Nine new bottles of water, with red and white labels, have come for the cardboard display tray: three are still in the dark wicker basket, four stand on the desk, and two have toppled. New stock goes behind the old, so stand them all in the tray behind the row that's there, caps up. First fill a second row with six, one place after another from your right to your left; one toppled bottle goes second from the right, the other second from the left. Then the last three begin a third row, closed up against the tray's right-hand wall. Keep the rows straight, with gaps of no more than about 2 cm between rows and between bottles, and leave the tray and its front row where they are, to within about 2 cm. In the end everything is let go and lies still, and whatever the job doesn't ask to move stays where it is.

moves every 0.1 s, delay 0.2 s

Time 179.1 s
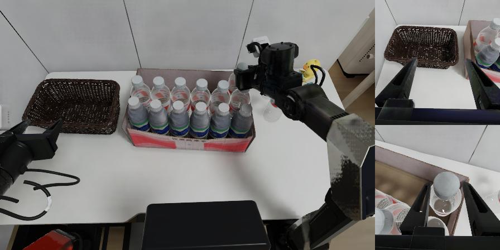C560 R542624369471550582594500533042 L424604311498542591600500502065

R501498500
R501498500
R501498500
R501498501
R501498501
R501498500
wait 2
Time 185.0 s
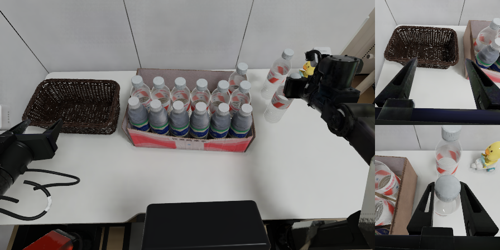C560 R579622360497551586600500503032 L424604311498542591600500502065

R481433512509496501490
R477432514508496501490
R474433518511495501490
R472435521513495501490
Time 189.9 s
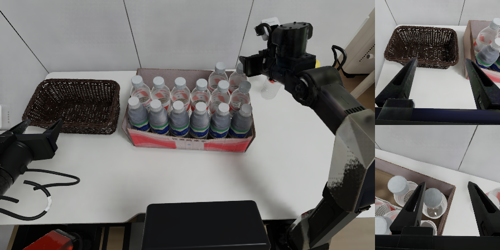C560 R553614373480549585597497525062 L424604311498542591600500502065

R553502503501512502500
R545503502501511502500
R533503501500508501500
R524502501500506501500
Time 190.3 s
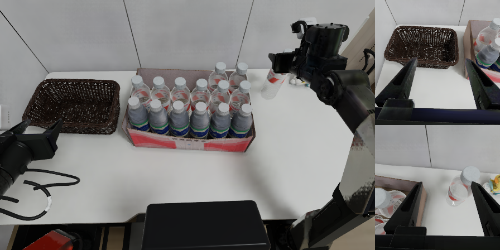C560 R573615375494548587600499508065 L424604311498542591600500502065

R514501501501503501500
R508501501
R504501500
R502500500
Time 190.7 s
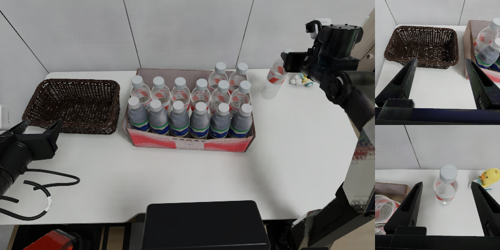C560 R579615375498548588600500503065 L424604311498542591600500502065

hold
hold
hold
R501501502
R501502503
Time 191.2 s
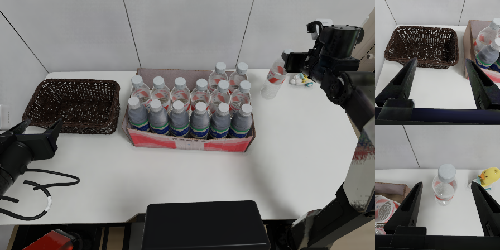C560 R580615375498548588600500503065 L424604311498542591600500502065

R501507508
R501512512499501500500
R502519516
R501522519
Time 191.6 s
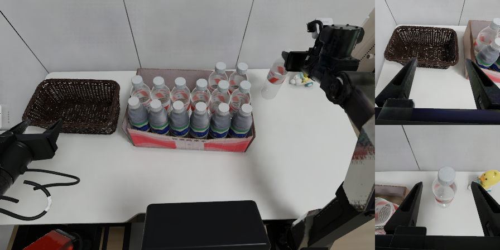C560 R580616378498547588600500502065 L424604311498542591600500502065

R501521519499500500495
R501521517499500500495
R500517513
R500513509
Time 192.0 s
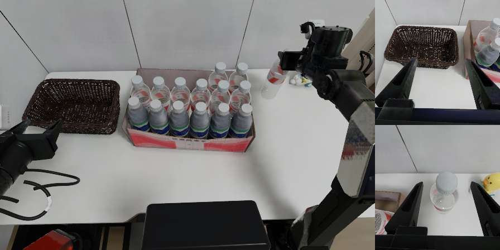C560 R580622384498547588600500502061 L424604311498542591600500502065

R500507505
R500503502
R500501500500500500460
R500500500500500500460
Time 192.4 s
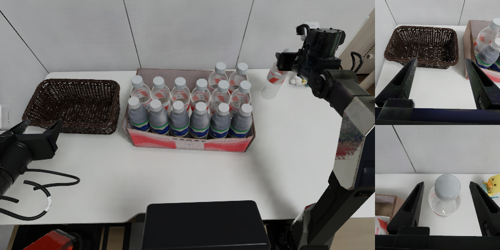C560 R580625386498547588600500502061 L424604311498542591600500502065

R500501500500500500460
R500501500500500500468
R500501501499500500469
R500501501499500500469
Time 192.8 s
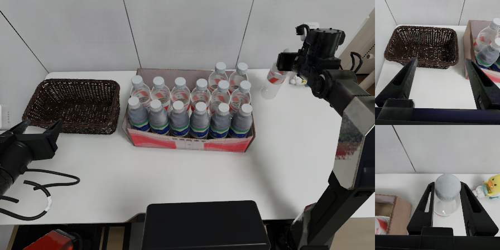C560 R580625386498547588600500502032 L424604311498542591600500502065

hold
hold
hold
hold
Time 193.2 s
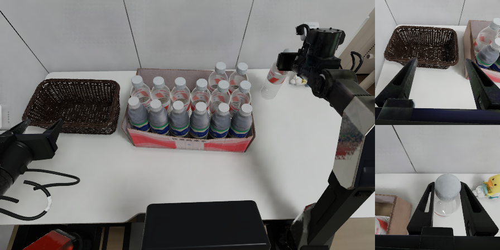C560 R580625386498548588600500502032 L424604311498542591600500502065

R500485501504500500490
R499469503508500500490
R498458503509500500490
R496446502511500500490
R491433500514498500490
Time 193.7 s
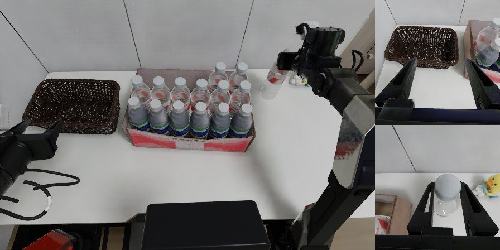C560 R580624386498549587600500502032 L424604311498542591600500502065

R486427497514497500490
R477423494515495499490
R472420493517494499490
R467422493518492499490
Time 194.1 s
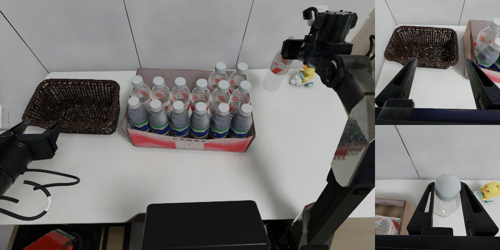C560 R578611386497545589600500503032 L424604311498542591600500502065

R464427492518491499490
R455441492517490501490
R446452492516489503490
R437466493513487503490
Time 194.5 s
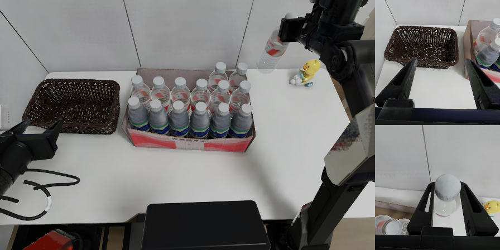C560 R565589383487532594599498514032 L424604311498542591600500502065

R432470495512486503490
R431473495512486503490
R432474494513486503490
R436475488511488504490
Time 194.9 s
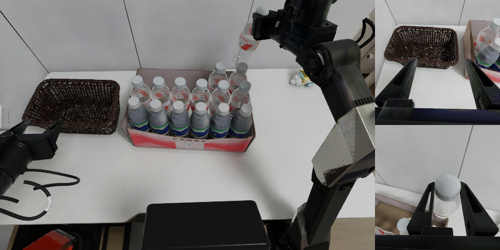C560 R545587382473527592596499528032 L424604311498542591600500502065

R440475483509489506490
R449480476505491507490
R456484472502493507490
R467495477500498504490
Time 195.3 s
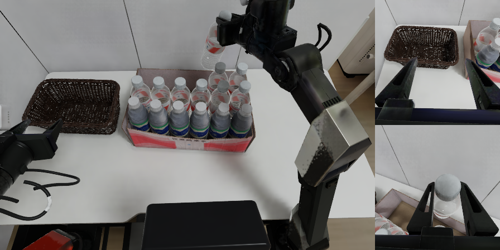C560 R522589378460525588591502541032 L424604311498542591600500502065

R474503483498501501490
R481511493497504498490
R485515502498506497490
R489514507499505498490
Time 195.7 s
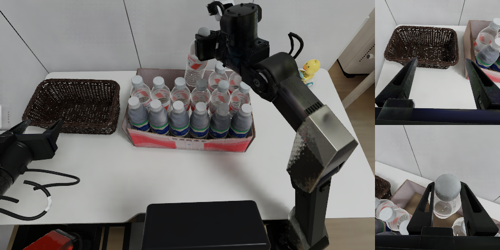C560 R511598372460534585591505541032 L424604311498542591600500502065

R492514506499504499490
R498507500501503502490
R502501494504501503490
R505494489506500504490
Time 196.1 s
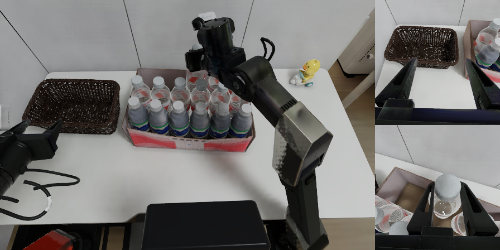C560 R508614375470546584594501534032 L424604311498542591600500502065

R506486487507499505490
R503478491508499505490
R501476494508500505490
R499475498508500505490
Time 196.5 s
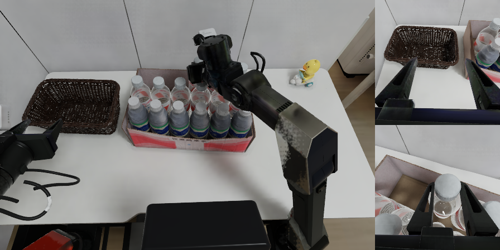C560 R510621372470548582594501534032 L424604311498542591600500502065

R499476498507500504490
R498482498506499504490
R498488498506499503490
R499496498502500501490
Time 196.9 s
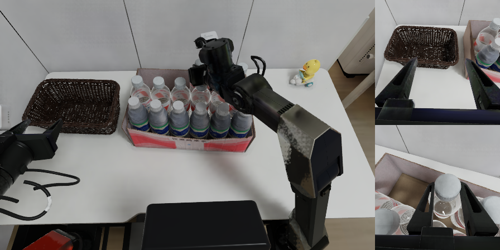C560 R510622372470547583594501533032 L424604311498542591600500502065

R500500497500500500490
R500500497499500499514
R500499498499500499511
R499499498500500500510
